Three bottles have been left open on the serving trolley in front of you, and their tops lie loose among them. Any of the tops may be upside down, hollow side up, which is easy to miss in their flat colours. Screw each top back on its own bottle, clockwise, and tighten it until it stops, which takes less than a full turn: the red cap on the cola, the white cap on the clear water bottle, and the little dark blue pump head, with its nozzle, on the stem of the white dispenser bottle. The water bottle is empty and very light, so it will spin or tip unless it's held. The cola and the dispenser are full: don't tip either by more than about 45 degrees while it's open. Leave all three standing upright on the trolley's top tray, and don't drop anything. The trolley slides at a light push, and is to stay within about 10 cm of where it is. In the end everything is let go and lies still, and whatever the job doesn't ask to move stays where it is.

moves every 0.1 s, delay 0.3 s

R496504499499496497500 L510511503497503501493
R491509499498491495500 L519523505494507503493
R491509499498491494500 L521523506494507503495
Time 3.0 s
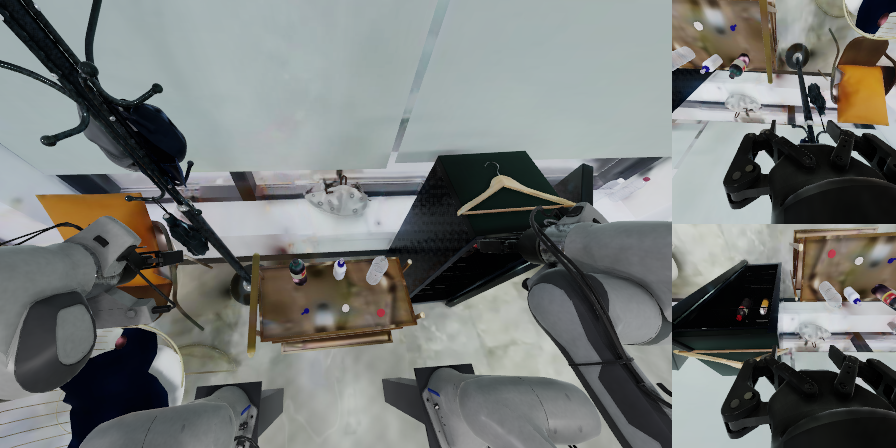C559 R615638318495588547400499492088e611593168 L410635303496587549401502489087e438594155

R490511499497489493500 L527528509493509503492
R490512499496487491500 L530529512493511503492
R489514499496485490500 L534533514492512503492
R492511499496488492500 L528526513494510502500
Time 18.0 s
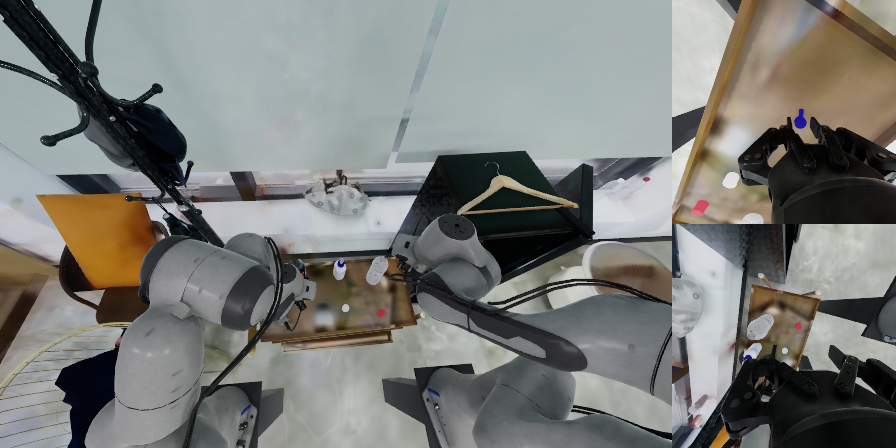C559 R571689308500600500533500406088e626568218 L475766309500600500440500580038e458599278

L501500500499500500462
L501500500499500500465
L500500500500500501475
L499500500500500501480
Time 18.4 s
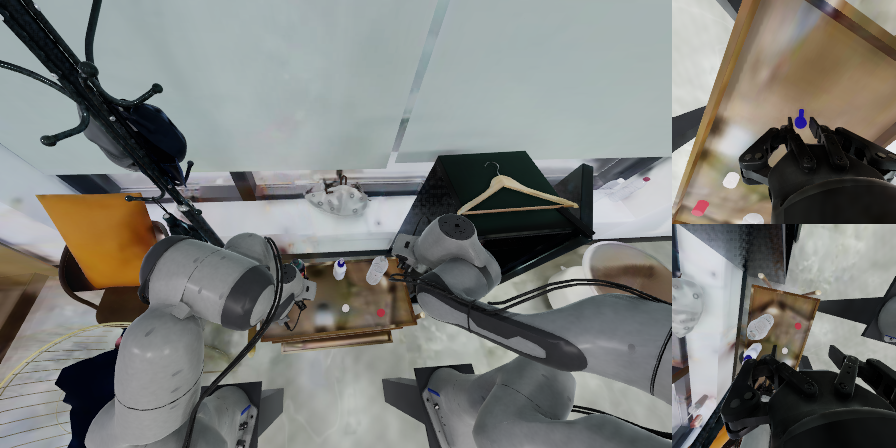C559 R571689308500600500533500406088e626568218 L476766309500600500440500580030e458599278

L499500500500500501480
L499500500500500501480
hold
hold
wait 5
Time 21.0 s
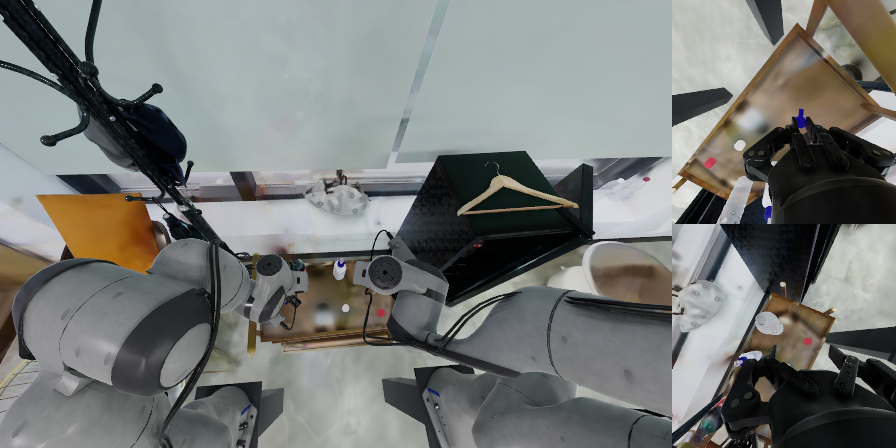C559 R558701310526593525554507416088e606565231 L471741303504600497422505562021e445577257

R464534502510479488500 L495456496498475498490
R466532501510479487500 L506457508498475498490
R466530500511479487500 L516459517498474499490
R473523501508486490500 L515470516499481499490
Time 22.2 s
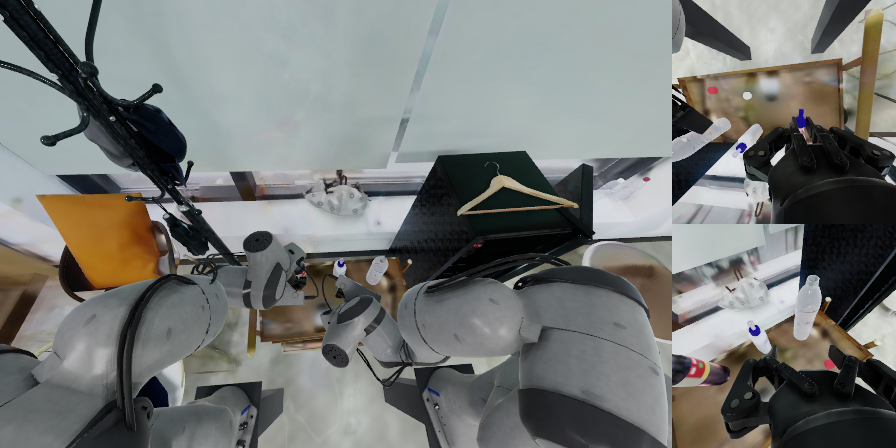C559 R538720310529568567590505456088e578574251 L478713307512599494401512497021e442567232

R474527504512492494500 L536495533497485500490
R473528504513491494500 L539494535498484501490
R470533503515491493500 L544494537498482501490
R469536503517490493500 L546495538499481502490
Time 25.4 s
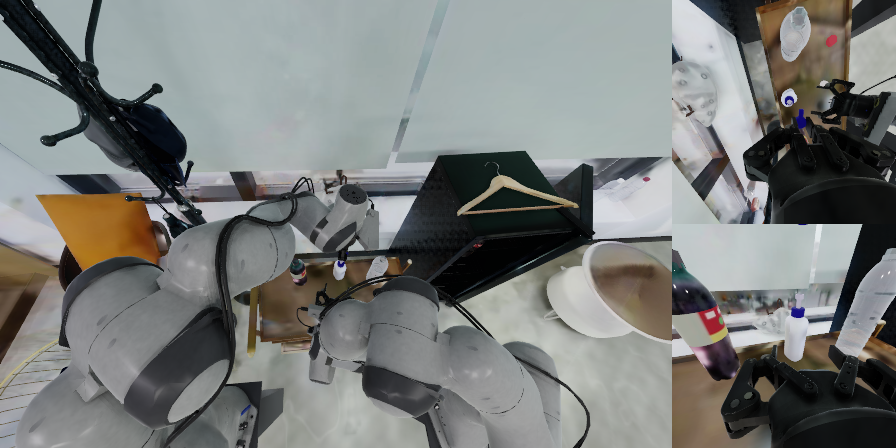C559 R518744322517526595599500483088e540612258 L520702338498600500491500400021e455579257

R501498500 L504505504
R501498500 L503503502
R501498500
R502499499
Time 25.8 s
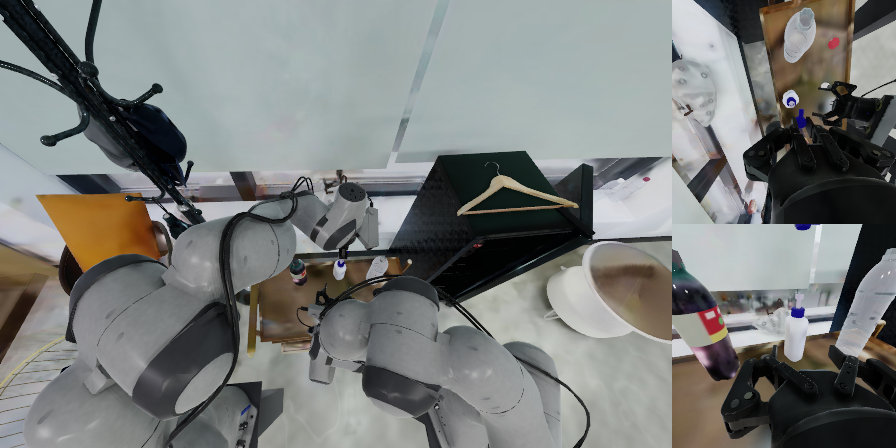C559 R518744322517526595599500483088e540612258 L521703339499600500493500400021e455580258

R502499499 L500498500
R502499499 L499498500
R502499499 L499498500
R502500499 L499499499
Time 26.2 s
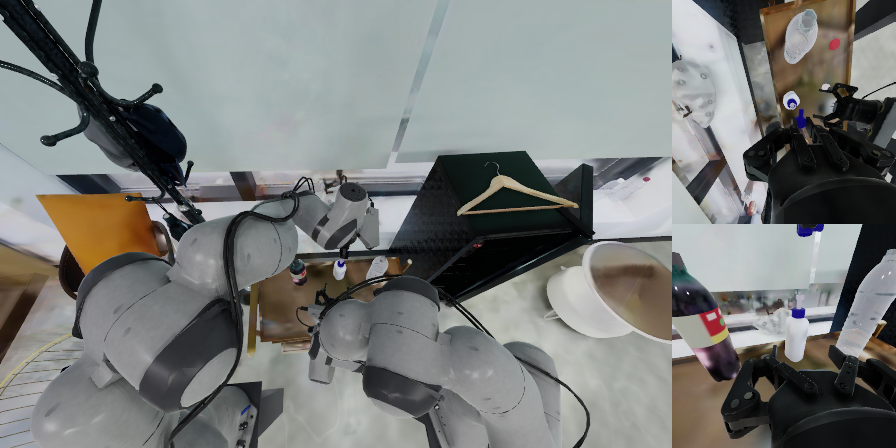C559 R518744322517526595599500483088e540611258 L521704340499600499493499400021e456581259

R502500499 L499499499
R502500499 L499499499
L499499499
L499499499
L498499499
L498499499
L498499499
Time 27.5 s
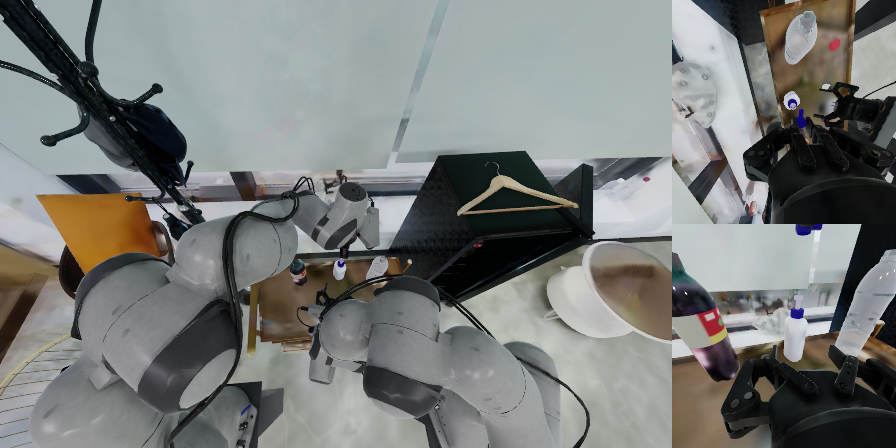C559 R518743322517526595598500482088e540611258 L521703340500600500492500400021e455581259

hold
hold
hold
R503503514 L500510501
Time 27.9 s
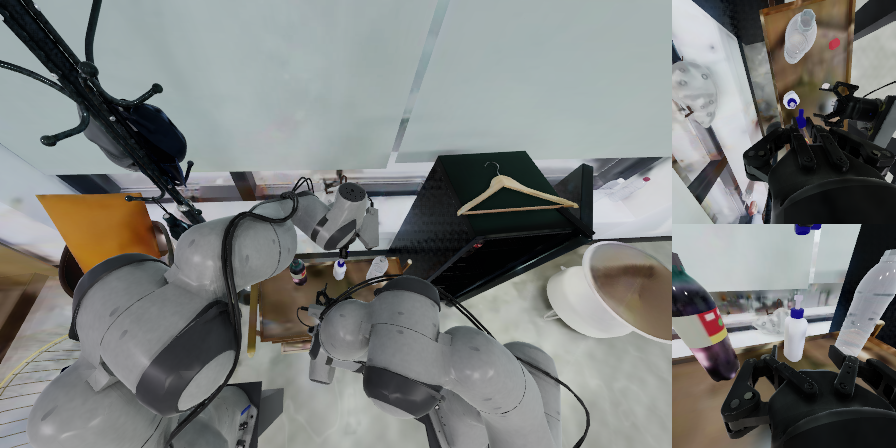C559 R518743322517526595598500482088e540611258 L521703340500600500492500400021e455580258

R505506529 L500519501
R506507535 L500523501
R504509541 L501529502
R502511540 L503531503
R499513536 L504531504
R496513526501497499500 L504525505
R495514522501497499500 L504522505
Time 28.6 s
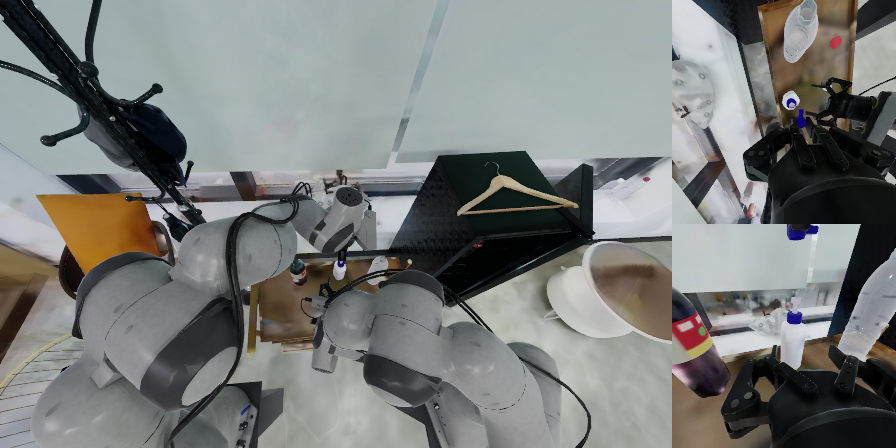C559 R522744330519527595598500480088e542611262 L520708339500600500493500400021e456581260

R494514519501497498500 L504519506
R494513519501497498500 L504517506
R494513518501497498500 L504516506
R494512518501497499500 L503515506
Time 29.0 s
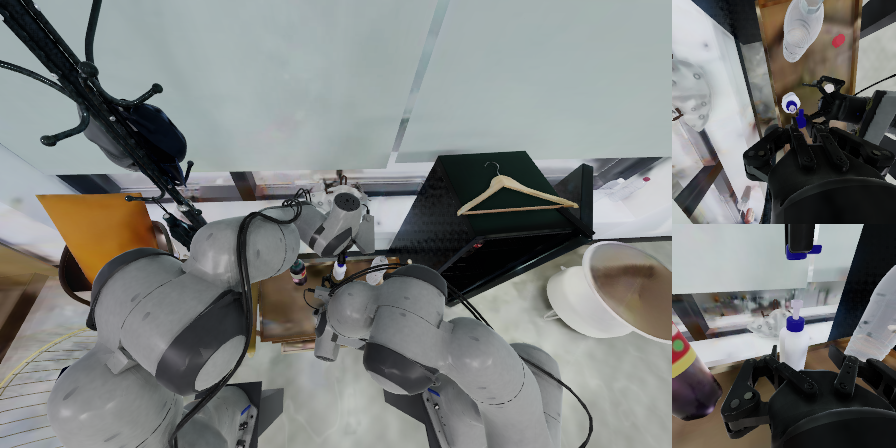C559 R523745337519527594598501480088e543612265 L520714339501600499493499400021e457583262

R494512517501497499500 L503515506
R494512517501497499500 L503515506
R495512517501497499500 L503515506
R494511514501497499500 L504513506
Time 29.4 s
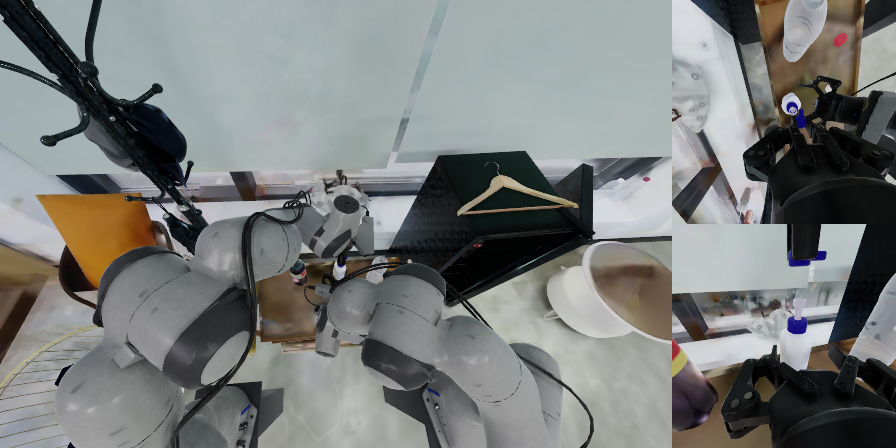C559 R523746340519527595598501480088e543613266 L520716339501600499493499400021e457585263

R494510511 L504511506
R493509509 L504509506
R493509508501497499500 L504508506
R493509507501497499500 L504507506
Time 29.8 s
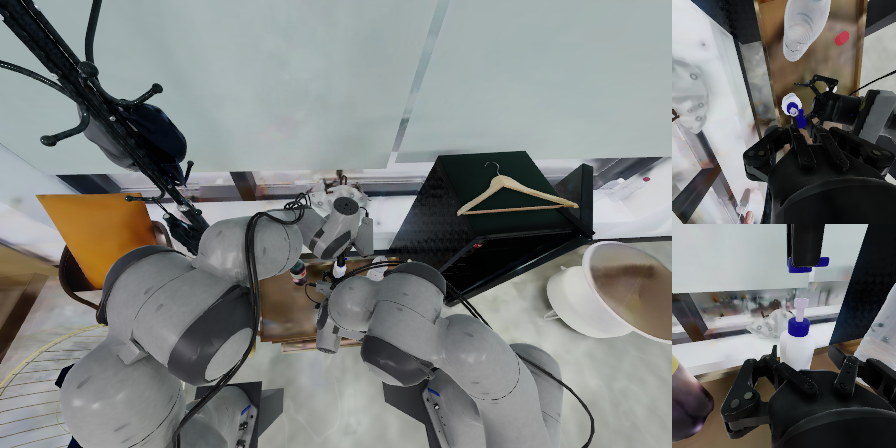C559 R524747343519527595598501481088e543614267 L520718339501600499493499400021e458585264

R493509507 L504507505
R495508506 L504505505
R496506505 L503503504
R497504503 L502501503
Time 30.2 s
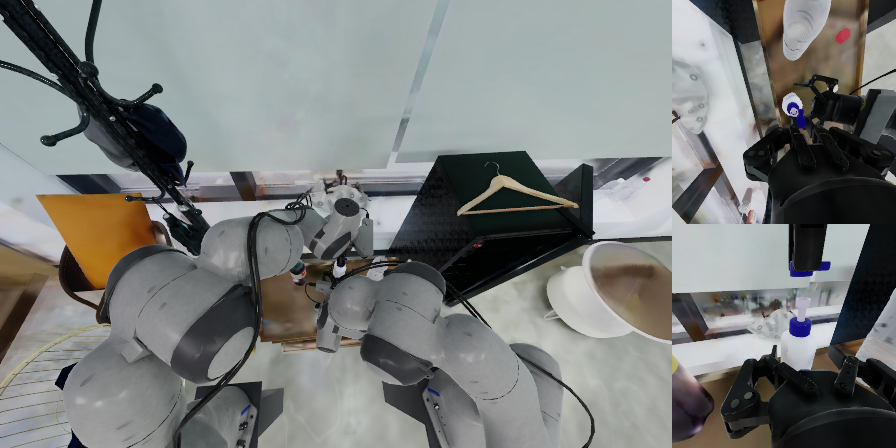C559 R523747343518526595598501482088e543615267 L520719339500600499491499400021e458586265

R498501501
hold
R500497499 L499498499
R500497499 L498499498
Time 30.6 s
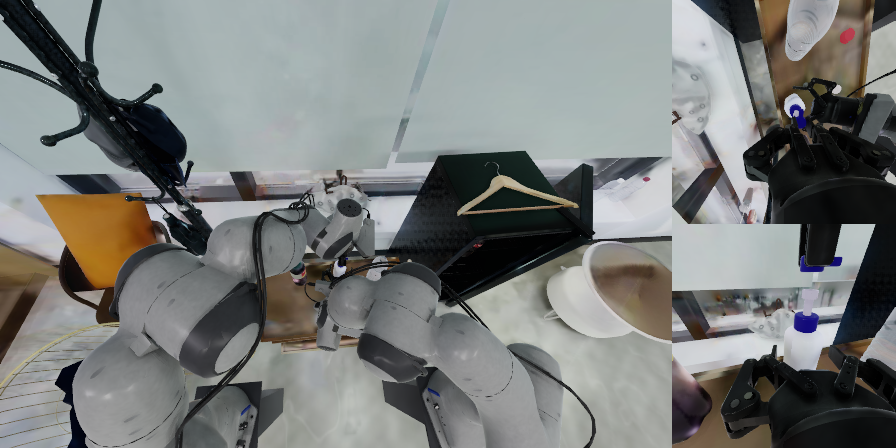C559 R522750345516526595599500483088e542617268 L521721340500600500492500400021e459587266

R500497498 L498499498
R500497499 L498499498
R500497499 L498499498
R500497499 L498499498
R500497499 L498499498
R501497499 L498499498
R501497499 L498499498
R501497499 L498499498
R502497499 L498499498
R502498499 L498499498
R502499499 L498499498
R502499499 L498499498
L499499498
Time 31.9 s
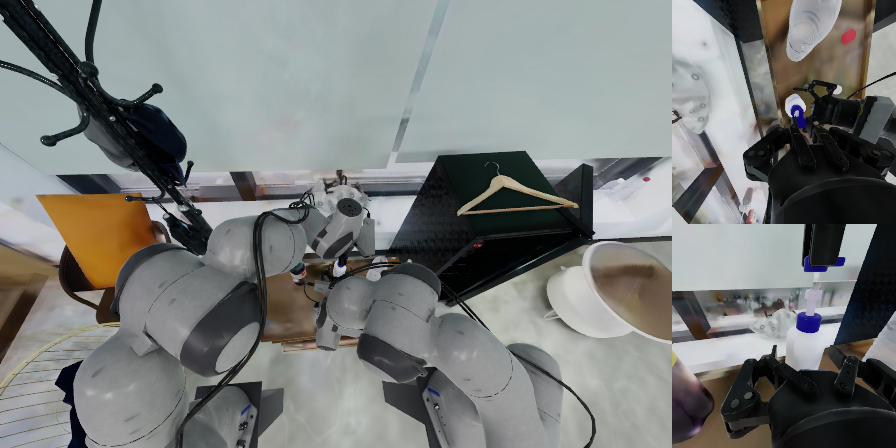C559 R521749345516526595599500483088e542618268 L521721341500600500493500400021e459588266

L499498498
L499498499
L499498499
hold
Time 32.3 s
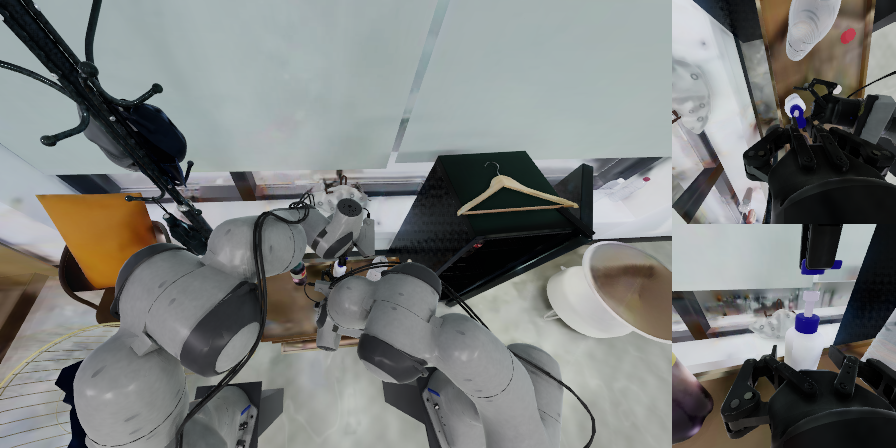C559 R522749345516526595599500483088e542617268 L521721340500600500493500400021e459588266

hold
hold
hold
hold
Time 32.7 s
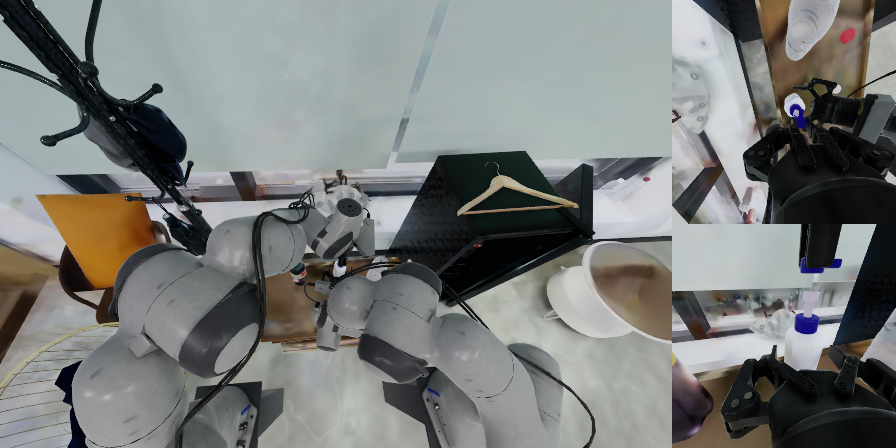C559 R522749345516526595599500483088e542617268 L521720340500600500492500400021e459587266

R500501500500501500460
R500501500500501500460
R500501500500501500460
R500501500500501500460
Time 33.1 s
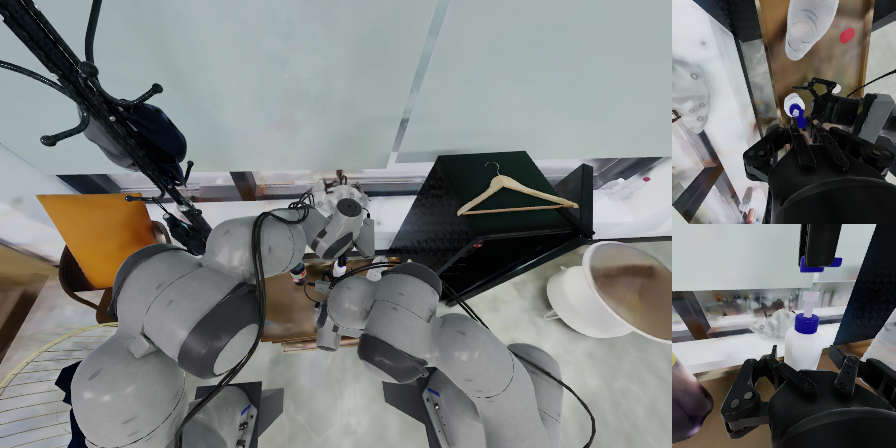C559 R522749345516526595599500483086e542617268 L521720340500600500492500400021e459587266

R500501500500500500460
R500501500499500500460
R500501500499500500460
R500501500499500500460
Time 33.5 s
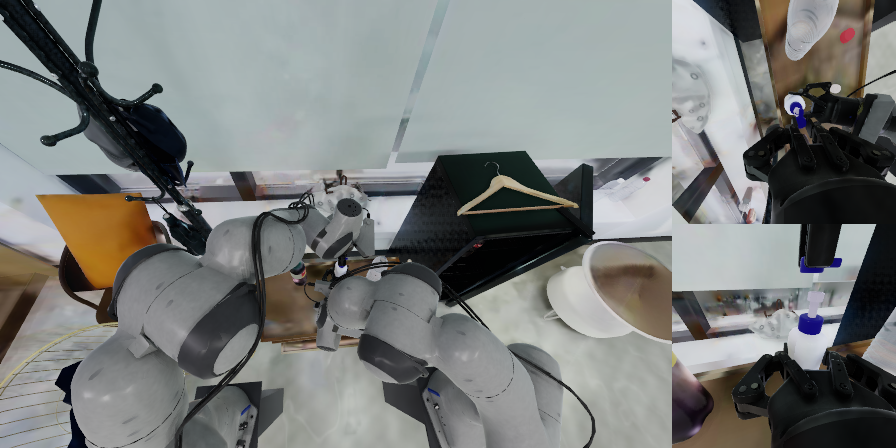C559 R522749345516526595599500483053e542617268 L521720340500600500492500400021e459587266

R500501500500500500460
hold
hold
hold
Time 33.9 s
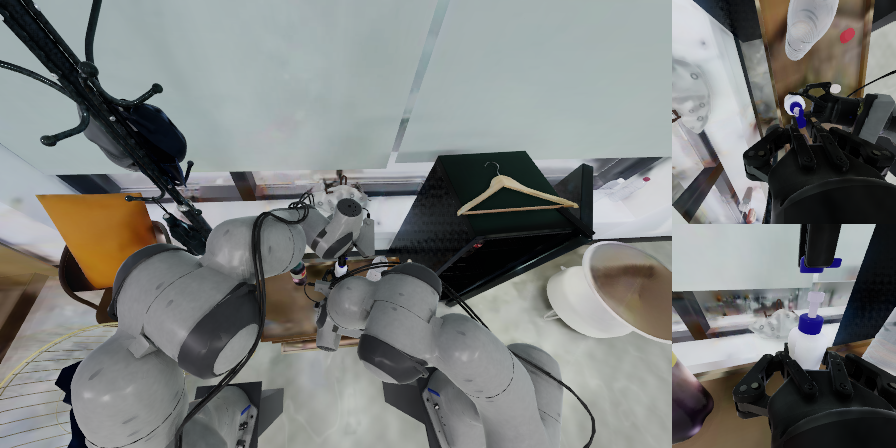C559 R522749345516526595599500483052e542617268 L521720340500600500492500400021e459587266

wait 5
L504504500
L506508499
L507513499
L508517499
L509517500
L509517501
L509516504
L509516506
L508515506
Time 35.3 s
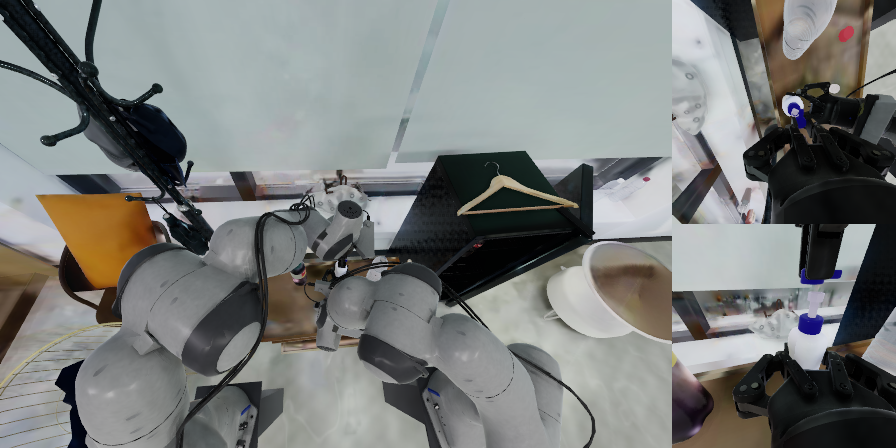C559 R522749345516526595599500483052e542617268 L521723339499600498492498400021e459588267

L508518506
L508521506
L508521505
L507521504
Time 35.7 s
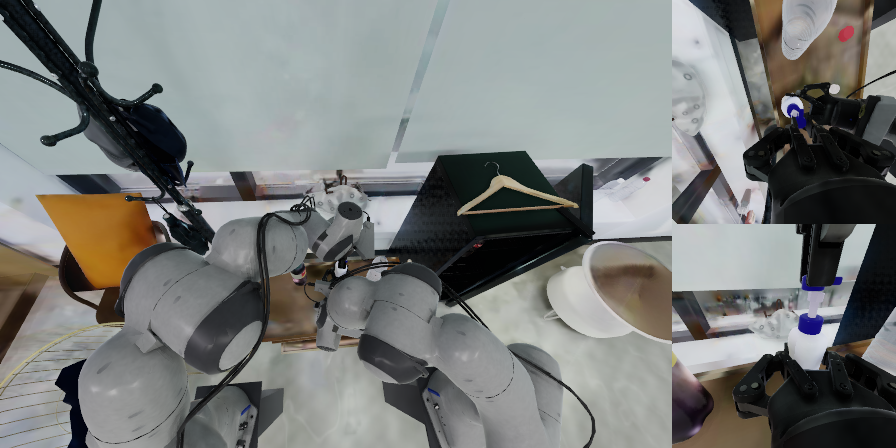C559 R522749345516526595599500483052e542617268 L521724338499600498492498400021e460588267

L507521503
L506521503
L505521502
L505521502
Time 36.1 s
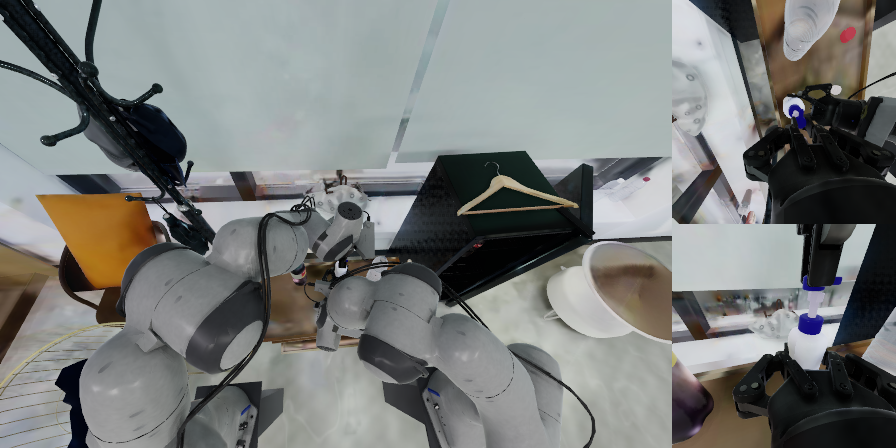C559 R522749345516526595599500483052e542617268 L521724339500600499492499400021e460589267

L504520501
L504520501
L503520500
L503519500
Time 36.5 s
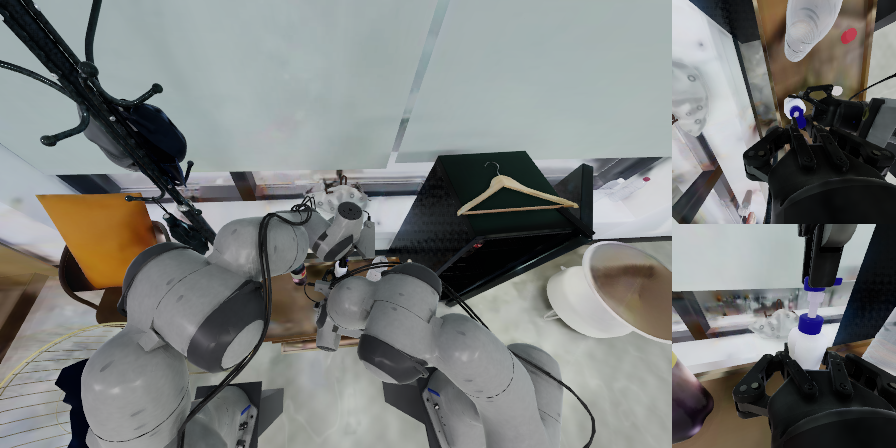C559 R522749345516526595599500483052e542617267 L522724340500600500492500400021e460589267

L502519500
R502501501 L502515501
R502501501 L503511501
R502501501 L503511501
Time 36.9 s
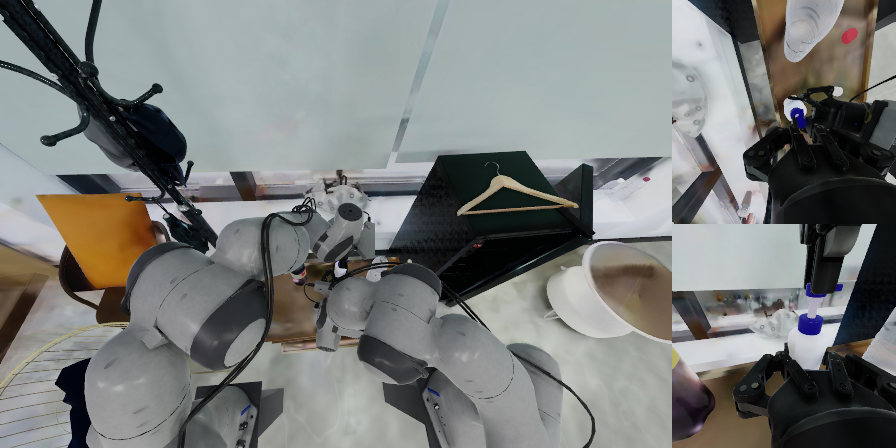C559 R522749344516526595599500483052e542617267 L522726339500600499492499400021e461590268

R502501501 L503503501
R502501501 L503495501
R502501501 L503487501
R502501501 L503479501
R502501501 L503480501
R502501501 L503480500
L502481500
L502483500
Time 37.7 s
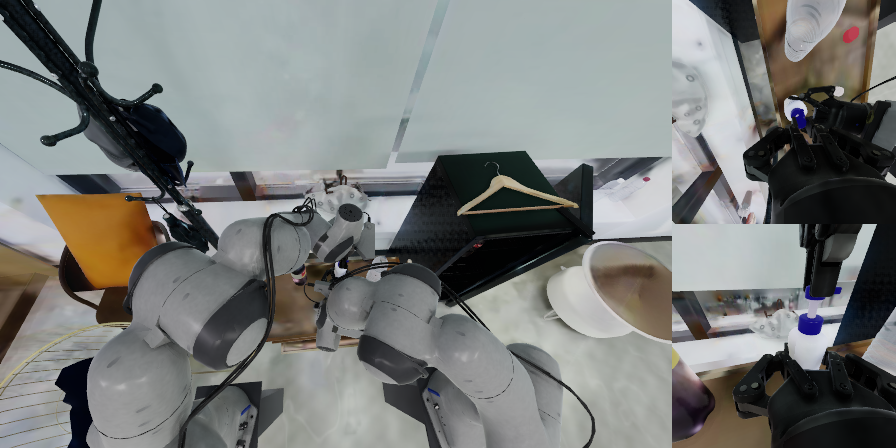C559 R522749345516526595599500483052e542617267 L522726340500600500492500400021e461590268

L501484499
L501484499
L501486499
L502489499
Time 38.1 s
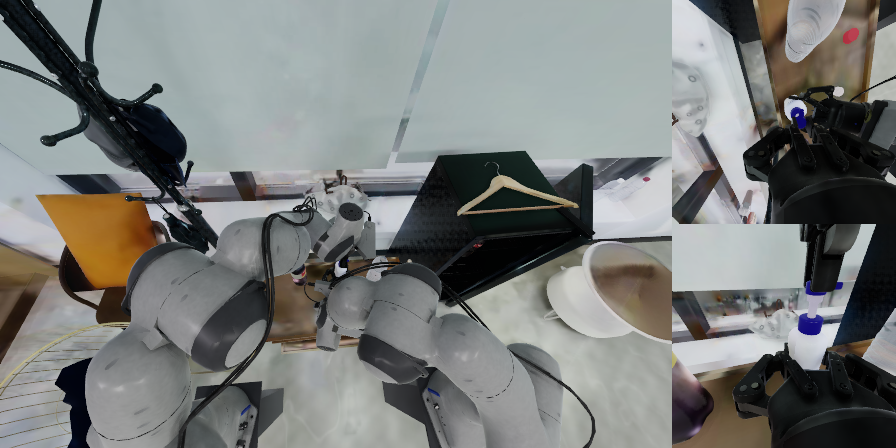C559 R522749345516525595599500483052e542617268 L522725340500600500492500400021e461589267

L503495498
L502500498
L501503498
L500504499
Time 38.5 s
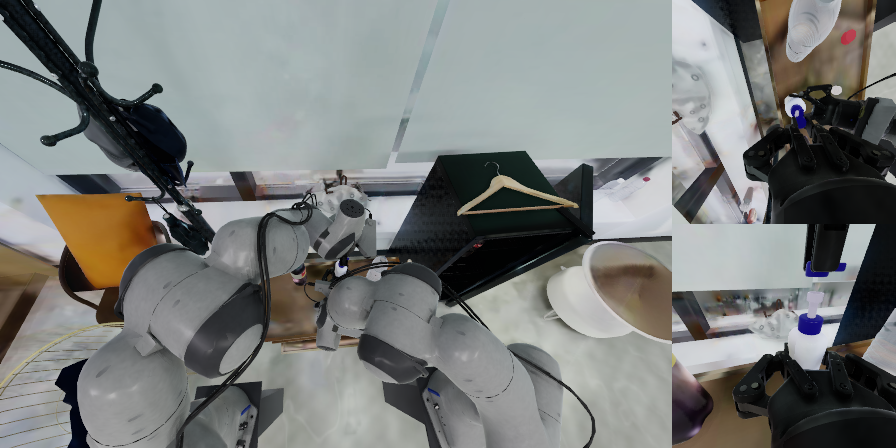C559 R522749345516525595599500483052e542617268 L522721340499600500492500400021e460588266

L500504499
L500504499
L500504499
L500503500
L501503501
L501502501
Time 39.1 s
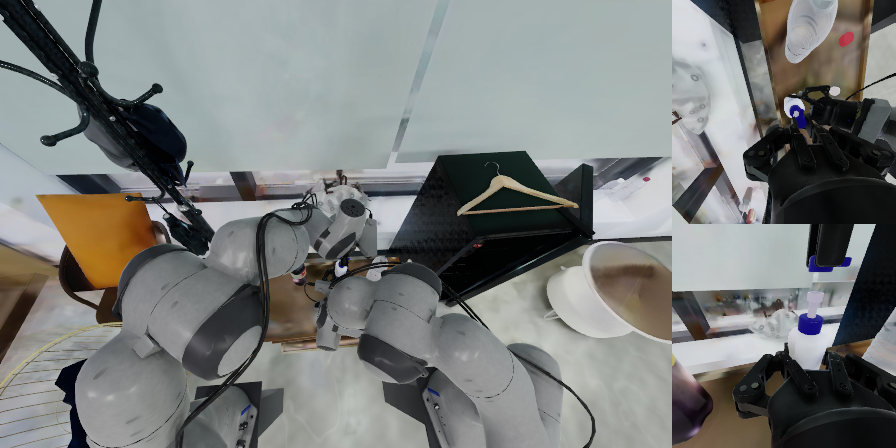C559 R522749345516525595599500483052e542617268 L523720340499600500493500400021e460588266

L501501502
L501500502
L502500502
L502500502
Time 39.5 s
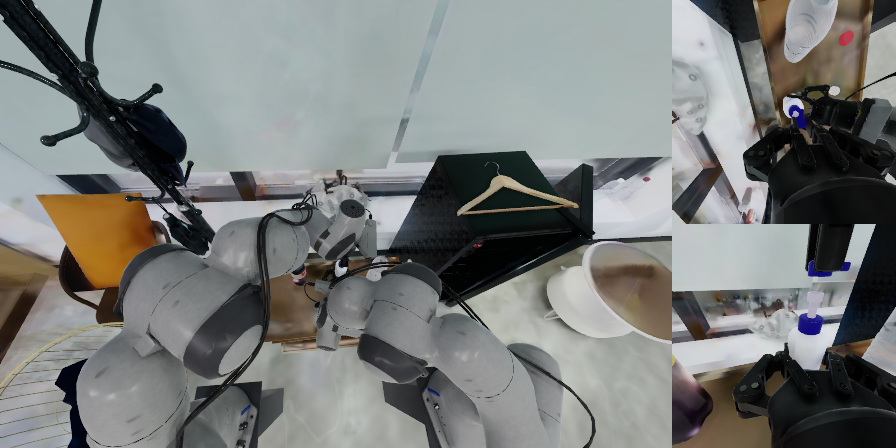C559 R522749345516525595599500483052e542617268 L522721339499600499493499400021e460588266

L502500502
L502500502
L501500502
L501505502
L500511502
L499511502
L499513502
L498513502
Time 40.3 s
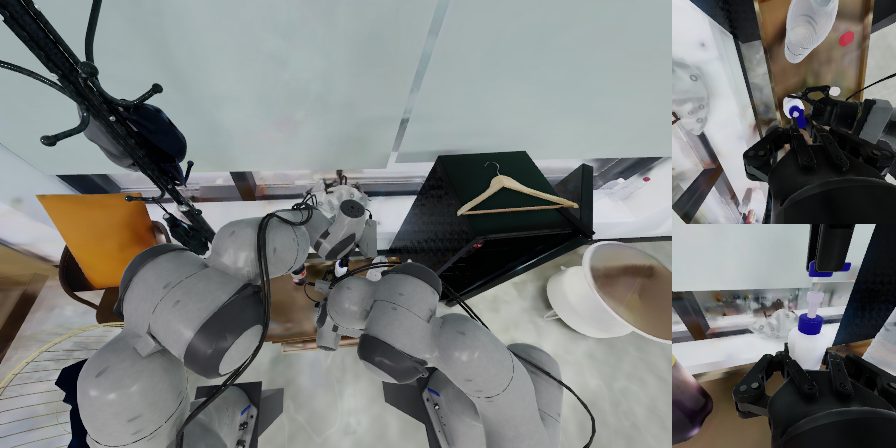C559 R522749345516525595599500483052e542617268 L523721340500600500492500400021e460588266

L498512503
L497513502
L498515501
L499517500
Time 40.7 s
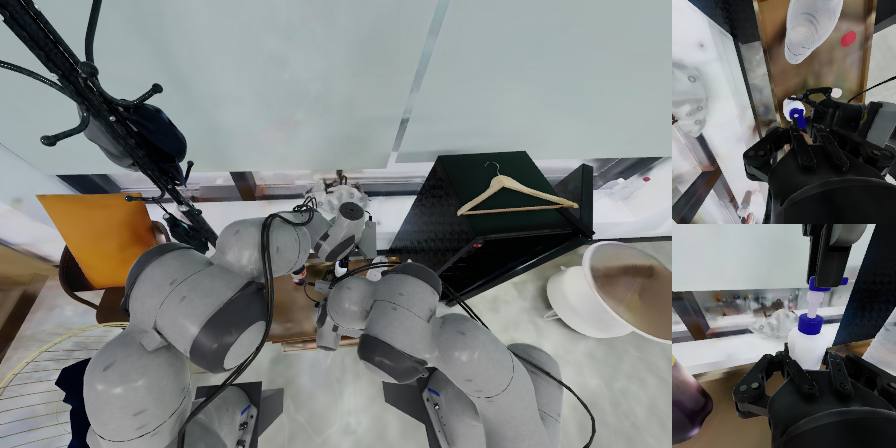C559 R522749345516526595599500483052e542617268 L523724340501600500493500400021e461589267

L499514499
L499511499
L499511499
L499511499
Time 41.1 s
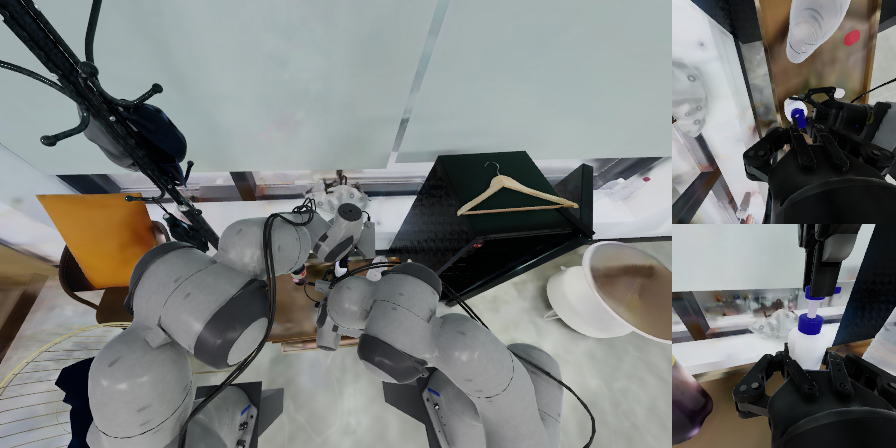C559 R522749345517525595599500483052e542617268 L523726340501600500493500400021e461590268

L499511499
L499511499
L499511499
L499511499
L499511499
L499511499500516501490
L499511499500531501490
L499511499500543501490
L499511499500549501490
L499510499500551501490
L499509499500552501490
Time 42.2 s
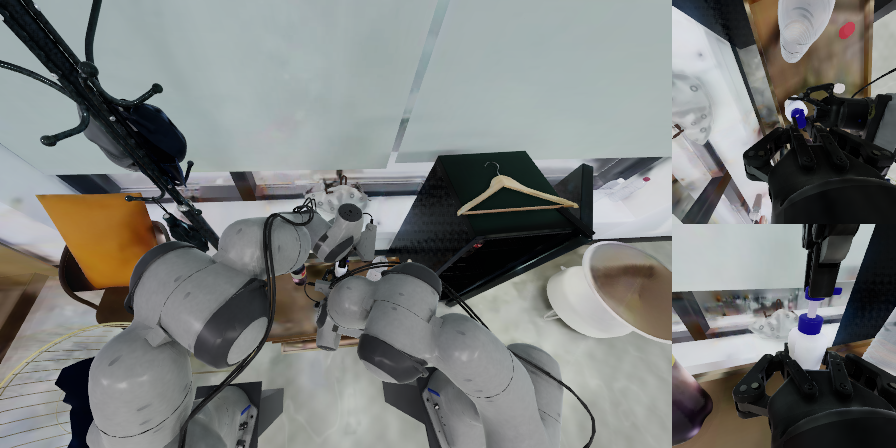C559 R522749345517525595599500483052e542617268 L523726340501600500478500402021e461590269

L499508499500553501490
L499508499500553501490
L499508499499553501490
R499501499 L499508499499553501490
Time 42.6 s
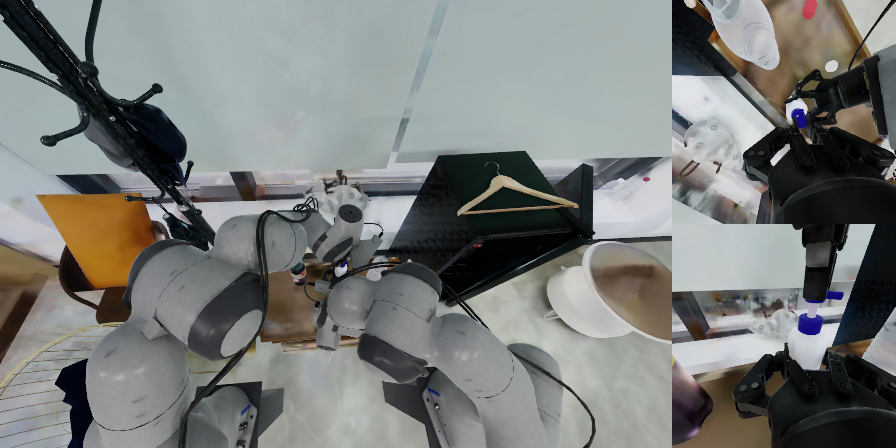C559 R522749345517525595599500483052e542617268 L523727340501600500435501424021e458591271

R498501498 L499508498499554501490
R498501498 L499508498499554501490
R498501498 L500500500500500500490
R497501497 L500500500500500500490
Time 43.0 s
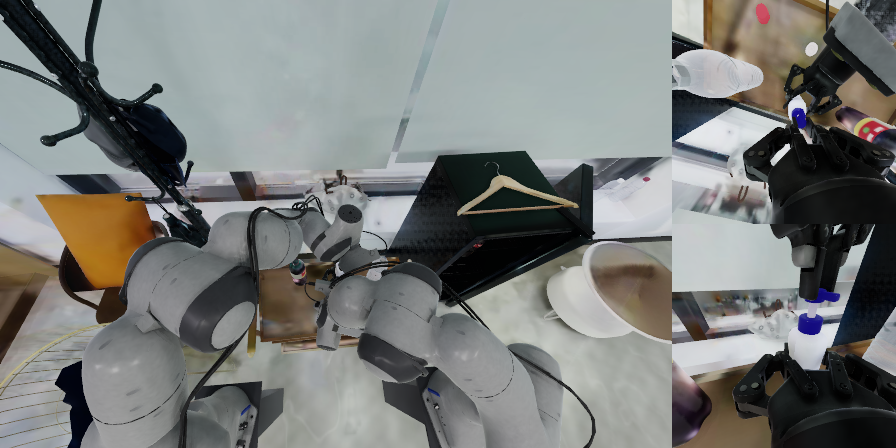C559 R523749345517525595598500483051e542617268 L523727340501600501406501466021e456592272

R497501497 L500500500500495500490
R497501497 L500500500500497500490
R497501497
R497501497
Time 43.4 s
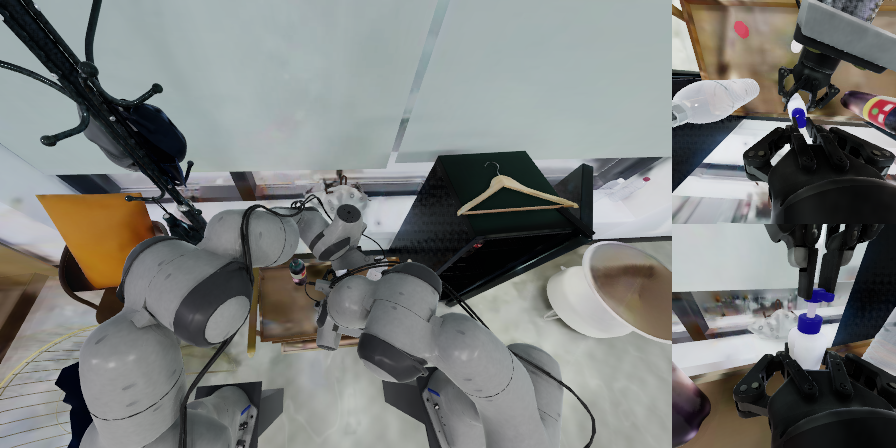C559 R523749346517525595598500482051e542617268 L523727341502600501401502487021e454592274

R497501497 L500503500
R497501497 L500506500
R497501497 L500507500
R497501497 L500507500500506501490
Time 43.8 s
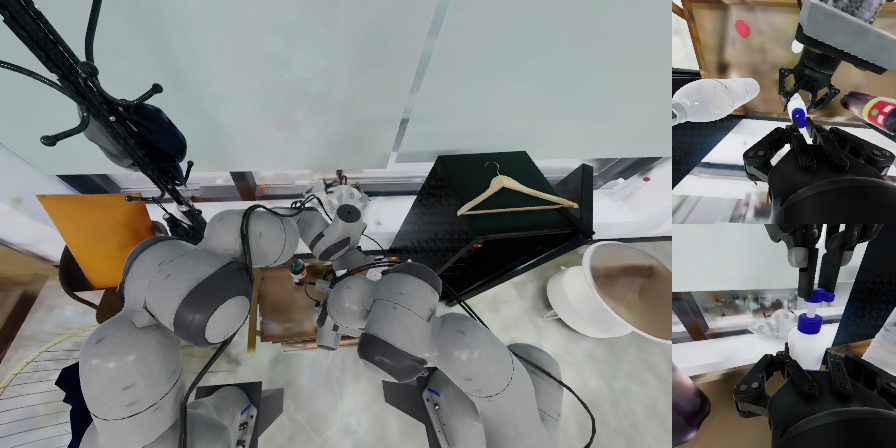C559 R523749346517525595598500482051e542617268 L523727341502600501401502485021e454592274

R497501497 L500507500501513501490
R497501497 L500507500501520501490
R497501497 L500507500501525501490
R497501497 L500507500501527501490
R497501497 L500507499500528501490
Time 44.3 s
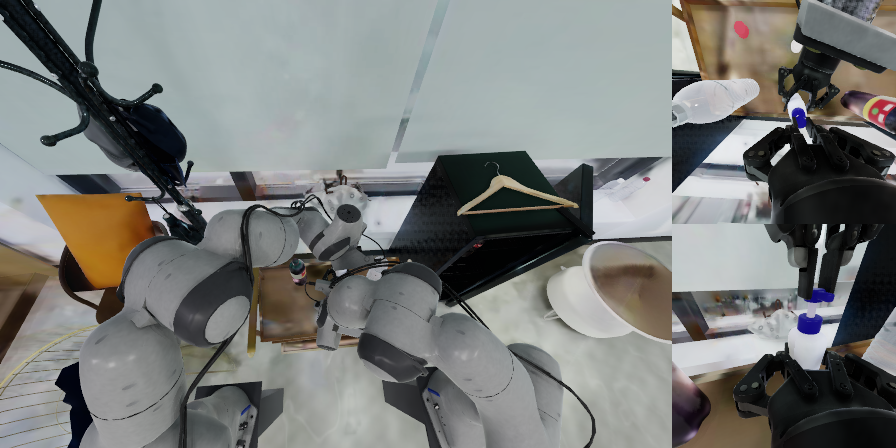C559 R523749346517525595598500482051e542617268 L523727341502600501401502489021e454592274

R497501497 L500507499500522500490
R497501497 L500507499500515500490
R497501497 L500507499500510501490
R497500497 L500507498500508501490
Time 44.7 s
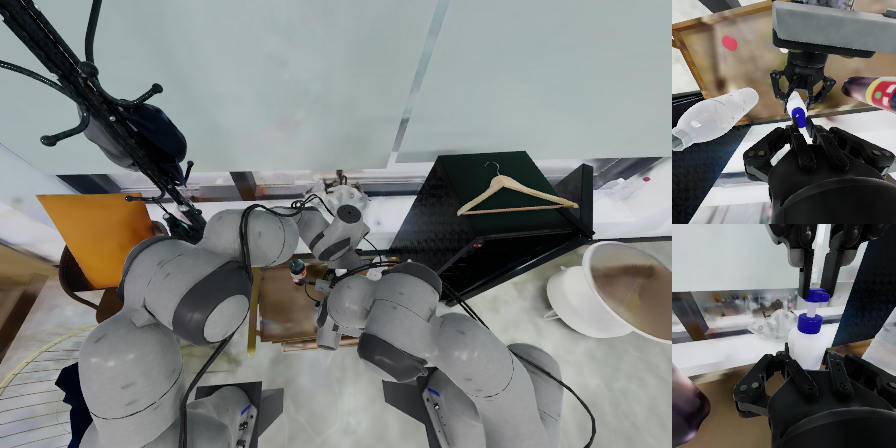C559 R523749346517525595598500482050e542617268 L523727341502600502400502510021e453592274

R496500497 L500507498500507501490
R496500497 L500507498500506501490
R496500497 L499507498499505501490
R496500497 L499507498499504501490
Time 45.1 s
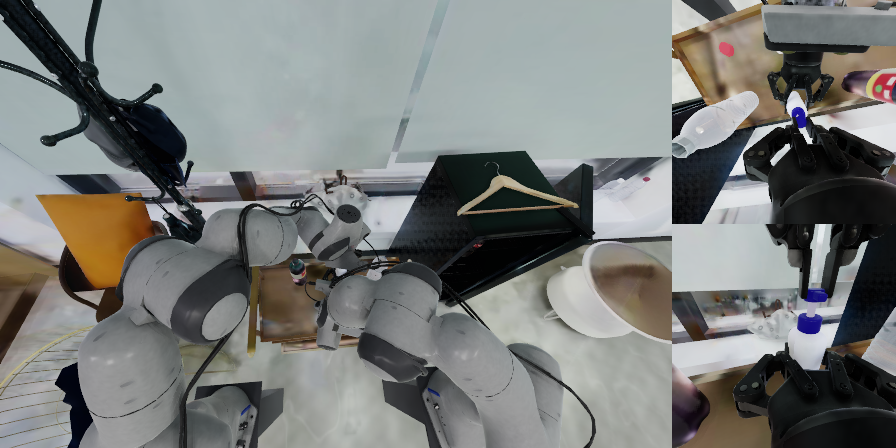C559 R523749346517525595598500482050e542617268 L523727341502600502401502516021e452593274

R496500497 L499507498499504501490
R496500497 L499507498499503501536
R496500497 L499507498499503501536
R496500497 L499507498499503501535
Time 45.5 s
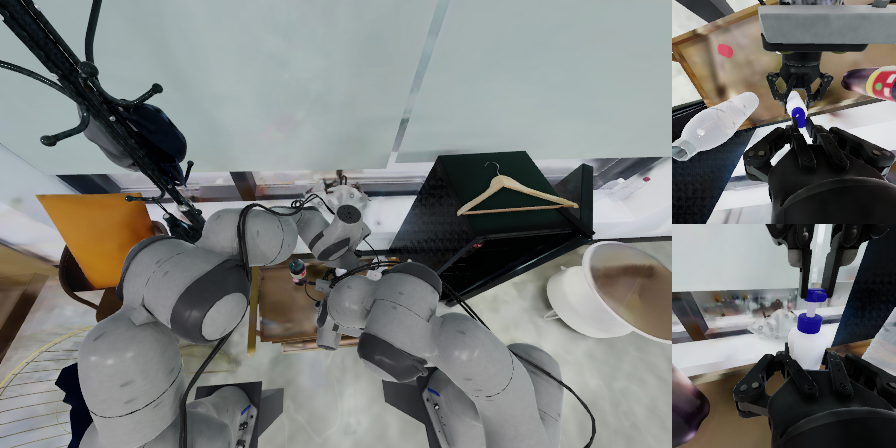C559 R523749346517525595598500482050e542617268 L523727341502600502402502518021e452593275

R496500497 L499503501500502500525
R496500497 L499498504501501500516
R496500497 L499494505501500500506
R496500497 L499494504
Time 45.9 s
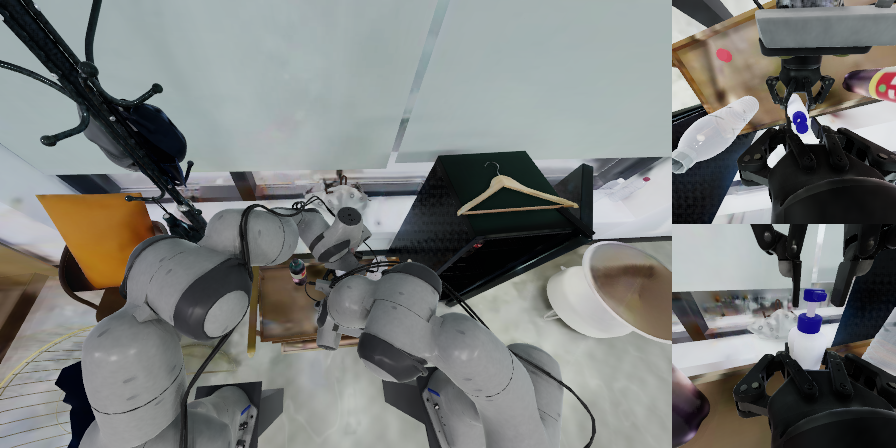C559 R523749346517525595598500482050e542617268 L523730339501600500402501521045e453594275

R496500497 L499496501
R496500497 L498497499
R496500497 L498498498
R496500497 L498498498
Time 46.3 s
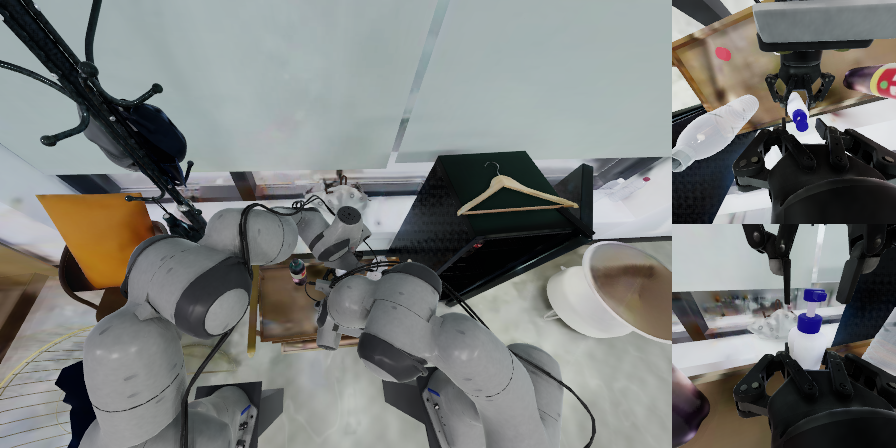C559 R523749346517525595598500482050e542617268 L524729341502600501402502521056e452594276

R496500497 L498498498
R496500497 L498498498
R496500497499499500538 L498498498
R496500497499499500538 L498498498
R496500497499499500538 L498499498
R496497498500499500529 L498499498
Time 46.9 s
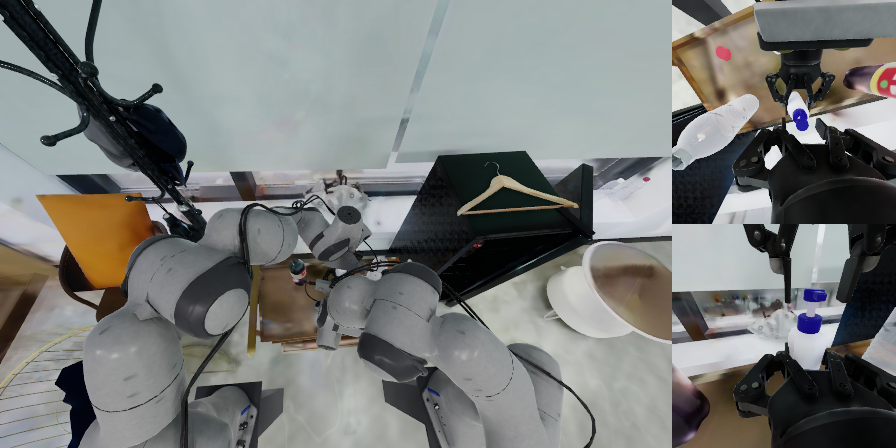C559 R523749346517525595598500482050e542617268 L524729341502600501402502521056e452594276

R494494500501500500520 L498500497
R493492501501500501510 L498500498
R495492501 L498500498
R497493501
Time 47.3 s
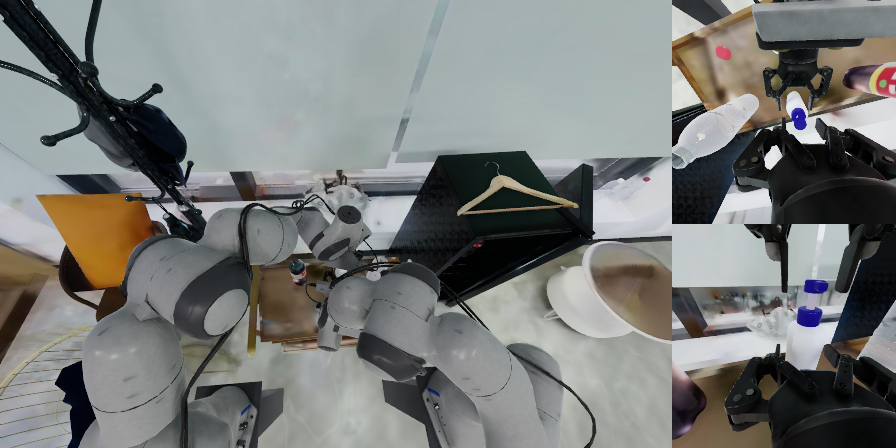C559 R524751345517527595598499482082e542618268 L524729341502600501402502521056e452594276

R500494500
R501495500
R501496499
R502496499
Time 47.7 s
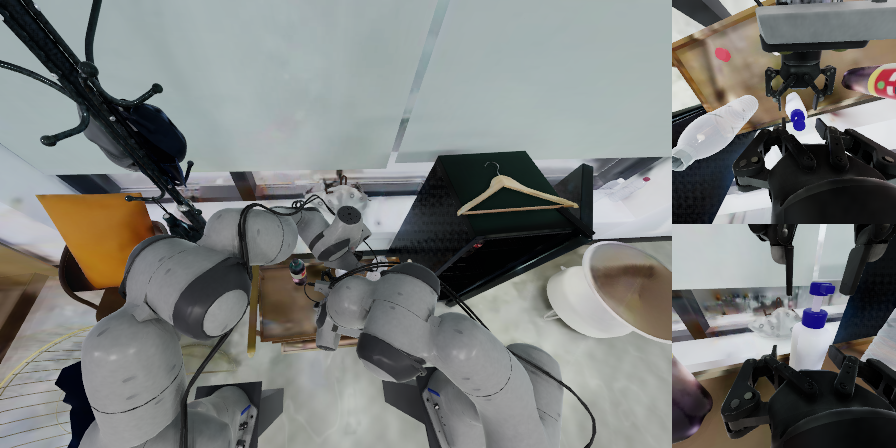C559 R522750345517526595598500483087e542618268 L523729341501600501402501521056e452594276

R503497499
R503498499
R503499499
R502499499
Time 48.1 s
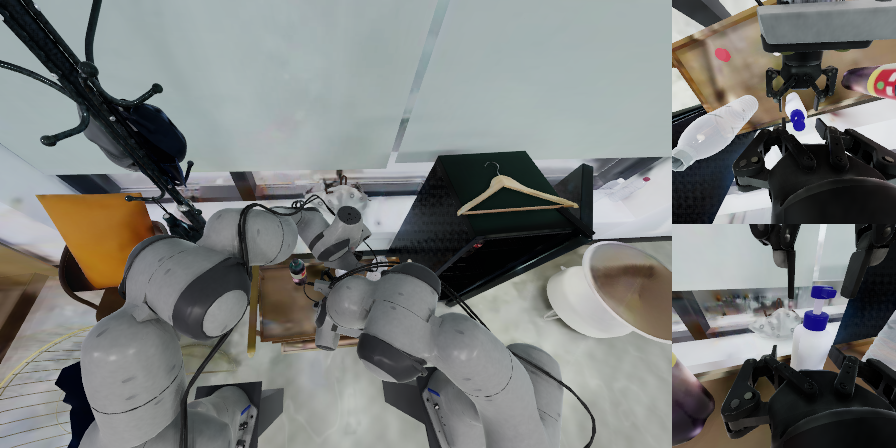C559 R521749345517526595598501483087e542618268 L523729340501600501402501521056e452594275

hold
hold
hold
hold
